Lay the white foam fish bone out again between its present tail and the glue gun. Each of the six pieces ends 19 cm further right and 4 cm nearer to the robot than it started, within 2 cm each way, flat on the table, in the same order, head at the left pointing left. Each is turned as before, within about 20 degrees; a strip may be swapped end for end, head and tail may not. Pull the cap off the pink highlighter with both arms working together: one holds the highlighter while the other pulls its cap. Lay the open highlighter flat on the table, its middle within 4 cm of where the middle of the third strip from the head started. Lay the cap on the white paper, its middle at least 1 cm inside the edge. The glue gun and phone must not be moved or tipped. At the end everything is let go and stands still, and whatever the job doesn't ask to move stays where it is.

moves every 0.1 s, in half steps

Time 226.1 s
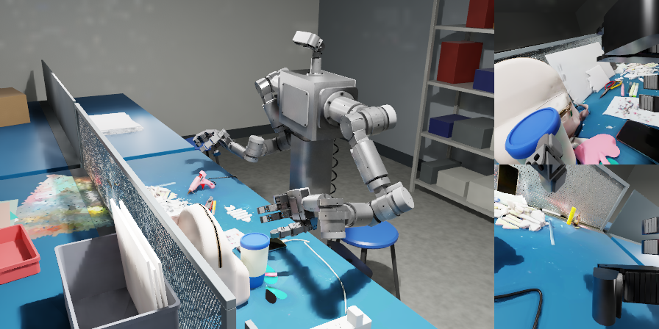C520 R444676791413537468523473407124e538676804 L515673589413535466463499593129e600661582

R494502494501498498500e496500501
R478506477501490492500e484502503
R459508449502478484500e468502505
R445506423504466478500e450502507
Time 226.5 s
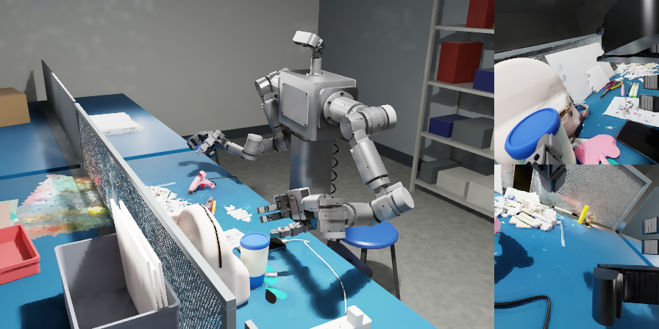C520 R438678782422546458532472409124e533676805 L515673590413535466463499593129e600661582

R440500397509456476500e439500510
R443492375515448476500e429498508
R455482360521440478500e422492510
R472472356526434482500e417488512
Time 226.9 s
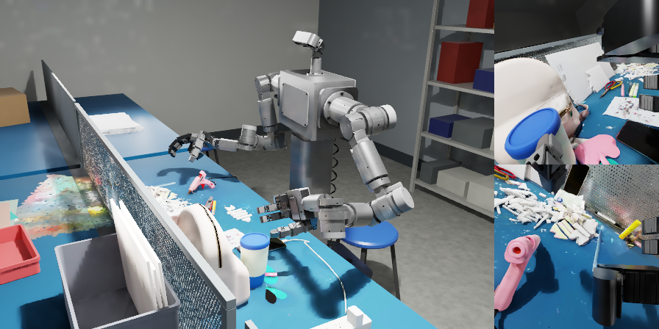C520 R427676754454566441562477425124e518675807 L515673590413535466463499593129e600661582

R492464359529432489500e418482515
R510460367533434497500e421478512
R523462385533438502500e428476510
R530464405530444507500e436476511
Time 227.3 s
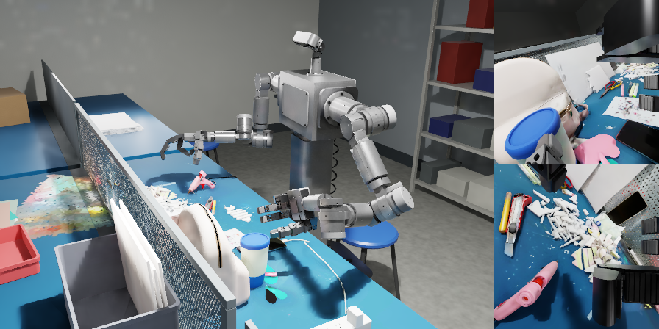C520 R430668727484582445591491459124e502671810 L515673590413535466463499593129e600661582

R530468428524456509500e448478509
R529476449519468507500e462482505
R517486472509482503500e480490503
R505494491502494501500e493496502
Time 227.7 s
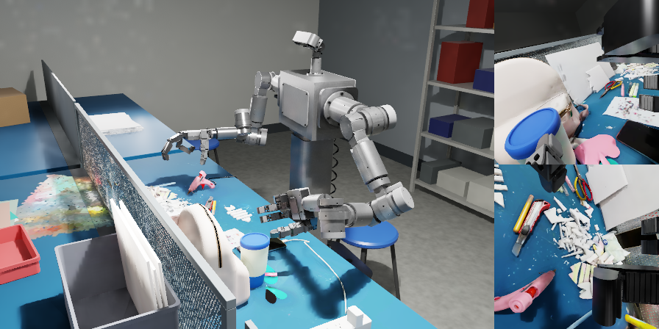C520 R436664718491588453598499479124e495667811 L515673590413535466463499593129e600661582

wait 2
R497500503
R497500503
hold
R504506499503498499500e499500502
R516522491513488498500e498500506
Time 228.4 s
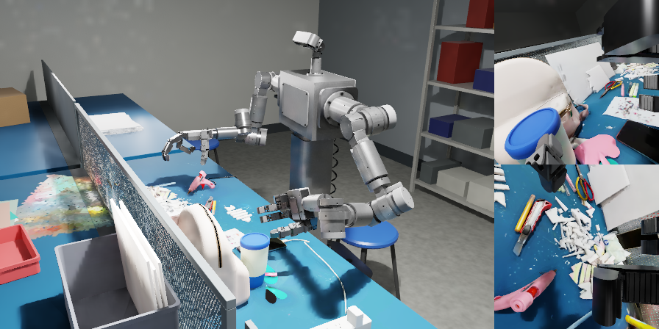C520 R436666717492589455598499481124e494667811 L515673590413535466463499593129e600661582

R533544480524478498500e498500510
R550562474531468496500e497498514
R563572474536460496500e495498519
R578578473537452497500e494496523
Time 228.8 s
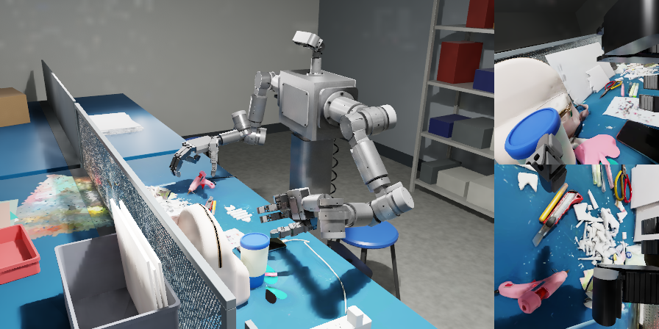C520 R448679712502598478600500507124e493667814 L515673590413535466463499593129e600661582

R589576477537446498500e493496525
R593568483532446501500e495496526
R594558487525446501500e495496526
R592548493519448501500e495496526
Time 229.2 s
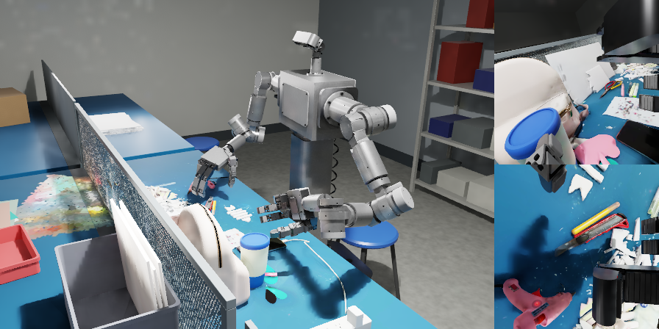C520 R467692709504600502589496546124e492666819 L515673590413535466463499593129e600661582

R585534495513452500500e494494523
R573522497508460501500e495494519
R561514497504468501500e496496516
R543508499500476500500e498496512
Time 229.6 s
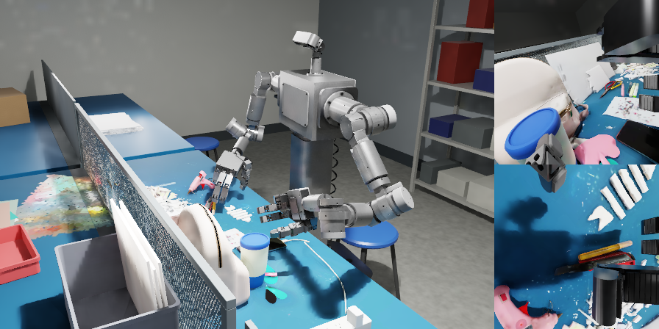C520 R481696708500600508573494568124e491665823 L515673590413535466463499593129e600661582

R523504500501486498500e497498508
R508502501e499500502
hold
hold
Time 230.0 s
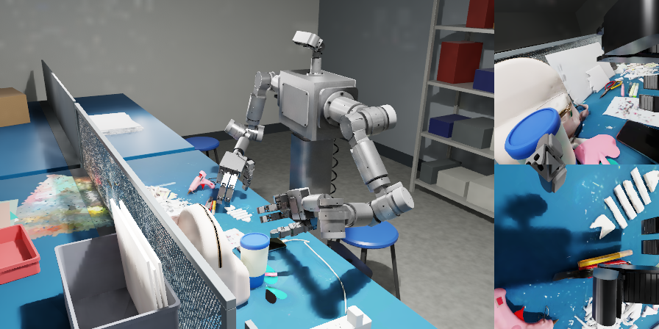C520 R484697708500600509570493571124e491665824 L515673590413535466463499593129e600661582

hold
hold
R499510496504498506460
R499522491509496512460
R499524491509494512500
